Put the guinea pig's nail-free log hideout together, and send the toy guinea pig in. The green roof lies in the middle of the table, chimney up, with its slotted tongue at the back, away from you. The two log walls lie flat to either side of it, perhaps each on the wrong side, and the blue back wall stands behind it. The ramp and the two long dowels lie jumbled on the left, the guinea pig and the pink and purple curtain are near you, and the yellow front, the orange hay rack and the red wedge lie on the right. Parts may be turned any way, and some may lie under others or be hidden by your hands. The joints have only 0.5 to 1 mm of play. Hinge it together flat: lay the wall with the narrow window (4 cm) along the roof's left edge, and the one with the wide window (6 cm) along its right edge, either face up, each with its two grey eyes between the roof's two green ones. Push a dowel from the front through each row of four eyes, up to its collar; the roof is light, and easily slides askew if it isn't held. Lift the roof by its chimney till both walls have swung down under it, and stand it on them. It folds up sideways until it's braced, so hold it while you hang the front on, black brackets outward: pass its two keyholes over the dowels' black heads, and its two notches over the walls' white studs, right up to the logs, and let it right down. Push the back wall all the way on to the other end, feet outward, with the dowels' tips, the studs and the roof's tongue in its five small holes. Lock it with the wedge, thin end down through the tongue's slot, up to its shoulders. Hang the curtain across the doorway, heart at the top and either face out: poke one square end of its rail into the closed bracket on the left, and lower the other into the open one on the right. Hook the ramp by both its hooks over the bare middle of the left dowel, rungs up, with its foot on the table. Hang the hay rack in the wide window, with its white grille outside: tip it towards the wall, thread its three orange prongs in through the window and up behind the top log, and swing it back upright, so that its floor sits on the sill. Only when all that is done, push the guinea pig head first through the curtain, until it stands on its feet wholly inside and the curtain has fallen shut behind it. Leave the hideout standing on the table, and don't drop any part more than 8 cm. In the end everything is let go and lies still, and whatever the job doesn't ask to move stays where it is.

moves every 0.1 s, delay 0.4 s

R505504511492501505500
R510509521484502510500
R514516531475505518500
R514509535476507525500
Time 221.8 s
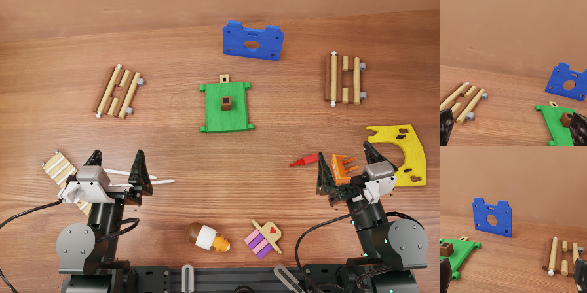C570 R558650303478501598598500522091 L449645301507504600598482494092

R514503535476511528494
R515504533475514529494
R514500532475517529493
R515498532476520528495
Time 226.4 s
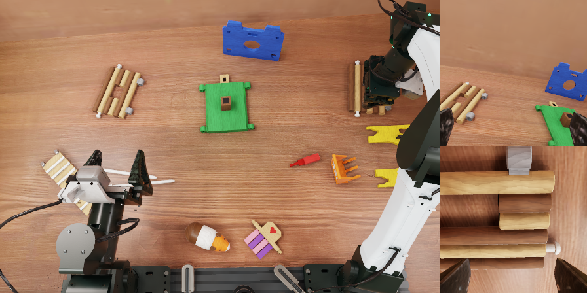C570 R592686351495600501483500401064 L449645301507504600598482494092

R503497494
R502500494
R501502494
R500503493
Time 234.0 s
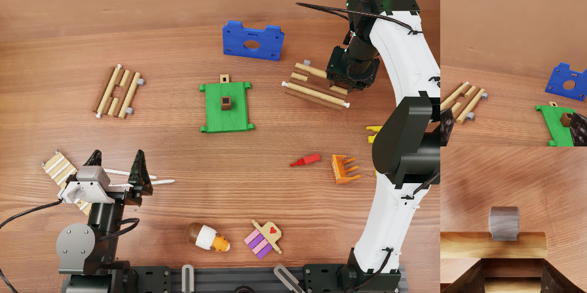C570 R570677353501600498594499466040 L449645301507504600598482494092

R472497501501451500490
R472501501500451500490
R472504500500451499490
R471508501500451499490
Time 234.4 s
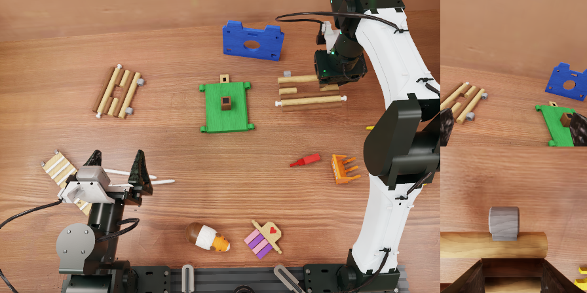C570 R562674353501600499599499512040 L449645301507504600598482494092

R470510500499451499490
R470515500499451499490
R470519500499452499490
R470523499500453499490
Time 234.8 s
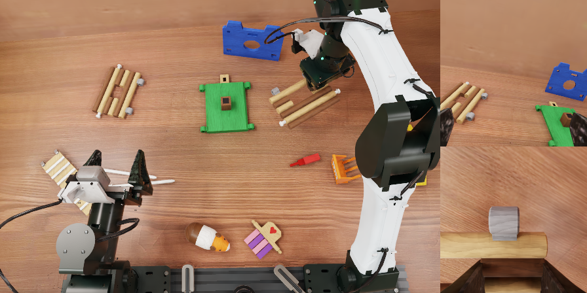C570 R555674353502600500583499555040 L449645301507504600598482494092

R471529495498453498490
R473536491496457498490
R475540491496460498490
R481540491496469498490
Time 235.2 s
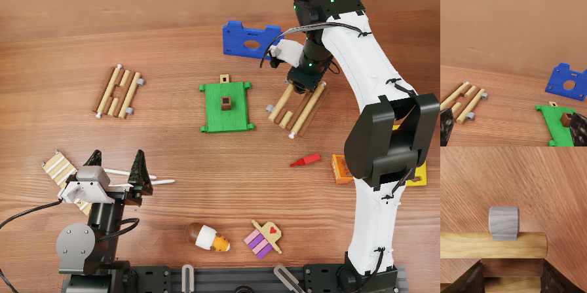C570 R547677354502600502550497587040 L449645301507504600598482494092

R487537490496477498490
R492527491496486498490
R494519492497492499490
R495513493498495499490
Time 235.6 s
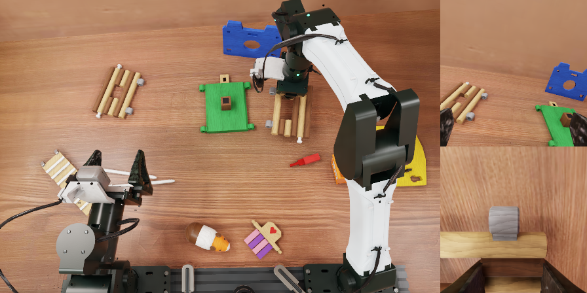C570 R539686354501600504512496599040 L449645301507504600598482494092

R495512493498496499490
R495509493497497499490
R495508494498497499490
R494508494498498499490
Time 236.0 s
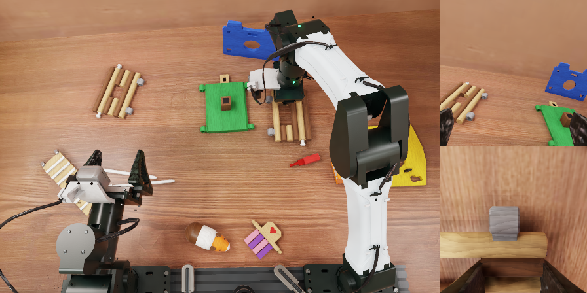C570 R538692354502600503499497600040 L449645301507504600598482494092

R495508494498498499490
R495507494
R497506496
R499503498
hold
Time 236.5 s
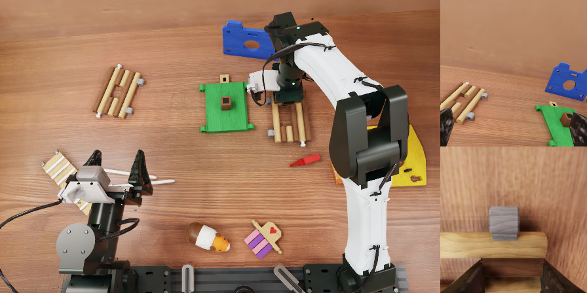C570 R538693353502600502497498600040 L449645301507504600598482494092

hold
hold
R500500500500500500517 L495503509496500502500
R500500500500500500517 L491505518492500504500
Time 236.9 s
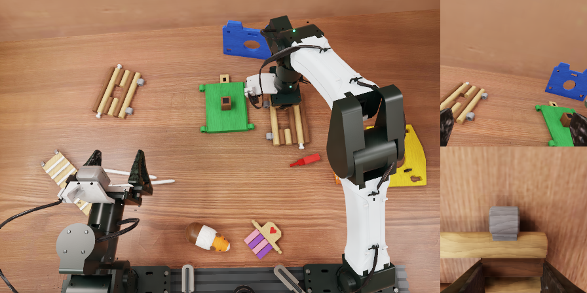C570 R536695352502600501496499600040 L449645301507504600598482494092

R500486504502500501515 L486515529488500507500
R499472507504500502500 L486515535491503509500
R499463505504501502500 L483516543487504512487
R498455506505501502500 L481524549479506515487
R504452505510512502500 L478523555476508516482
R509450504515522503500 L476517558477510517487
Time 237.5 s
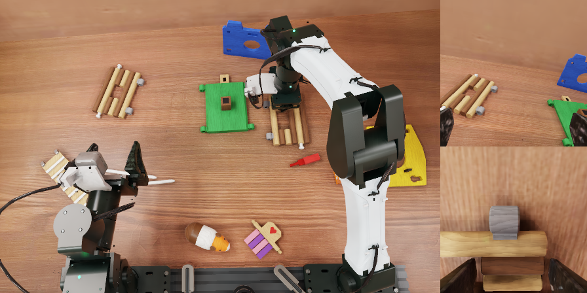C570 R537695351502600500496500600055 L444649308503513599599484499092

R512453499517532505500 L474517559477512516481
R513462496516539506500 L473515560478514515487
R514472494514543508500 L471516562480515511492
R514478493513545509500 L471516562482515508500
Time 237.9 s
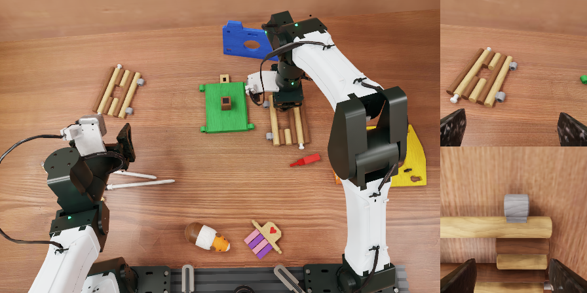C570 R537689350502600500499500600055 L437663325503544590600494499070

R514479493513545511505 L472516560486514505500
R514479494514546512505 L474516557489513503500
R514479494514546514500 L478517547493510502500
R514481494514546515500 L482520538496508501500
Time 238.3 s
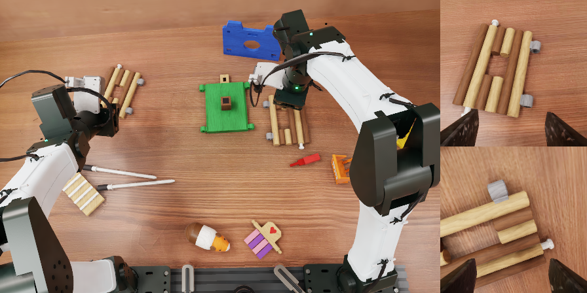C570 R539681348500599516532485594055 L428674343507572569599501489053

R515483494513545517500 L490518522499506500500
R515485493513544518500 L496516513502504500500
R516488492513543519500 L498508508503503500500
R517491491513543520500 L499503505502502500500
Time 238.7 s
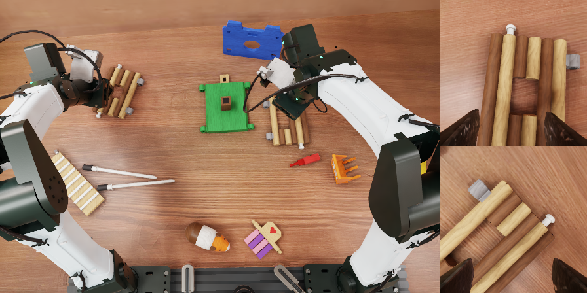C570 R541680345499596530568479570060 L420682360512583554598499479052

R517501490509537518500 L500504502
R516510489506531515500 L500504502
R513516494504521510500 L500504502
R509516498503514506500 L500504502
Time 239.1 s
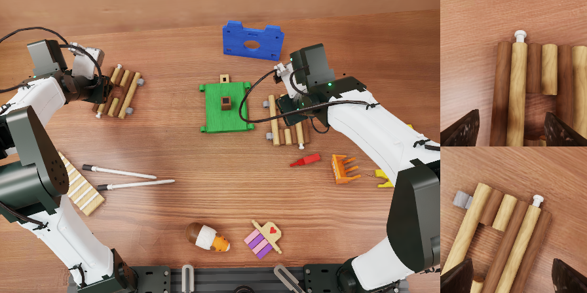C570 R544680342497590543592486536060 L418686364513583554597501476052

R508505502503509504500 L500503502
R508501502501507502500 L499500502
R508499502500506501500 L499497503
R507498504501505501500 L498497502
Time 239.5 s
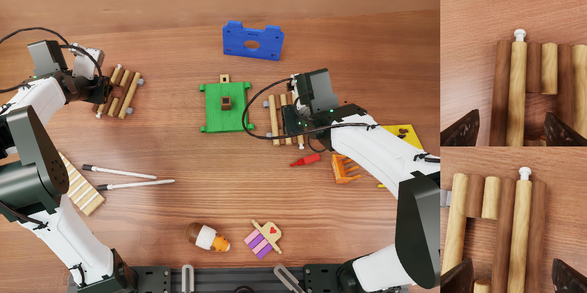C570 R546686338497588548599497512060 L419687364513583554597500476052

R507498504501505500500 L498497502
R507497504501504500500 L498498502
R506497503501503500500 L499499501
R504497503
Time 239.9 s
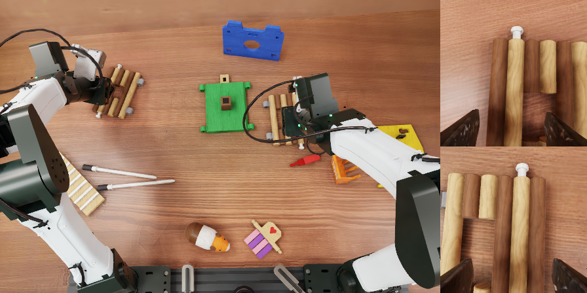C570 R546688338497587549600499508060 L419688364514583553597500475052

R501497502
R500497502
R499497502
R499497502
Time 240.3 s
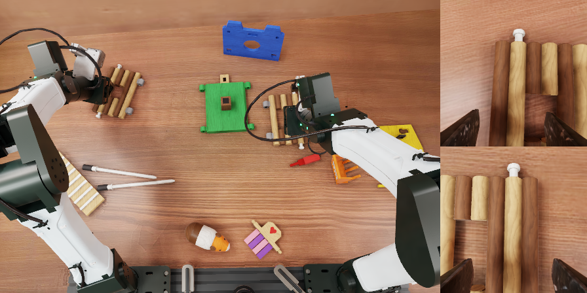C570 R548688338499587549600498505060 L419688364514583554597500475052

R499497502
R499497502
R499497502
R499498502
R499498502
R499498502
R499499503 L501502501
R499502504 L501503502
R498507505 L501507503
R499511505 L501509503
R499513503 L502509503500501500500
R499512503 L502508503
R500511503 L502507503
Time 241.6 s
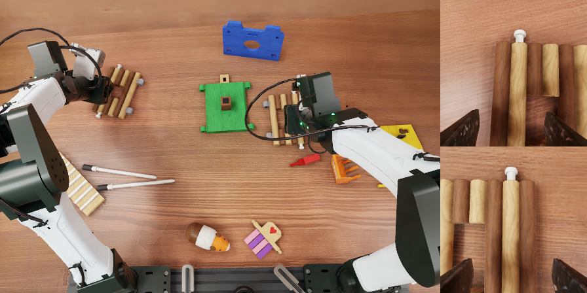C570 R548687339499587550600499505060 L418688364514583554597500475052

R500512503500500501500 L502507503
R500512503 L502507503
R500511500 L502506503
R500511497 L502503502
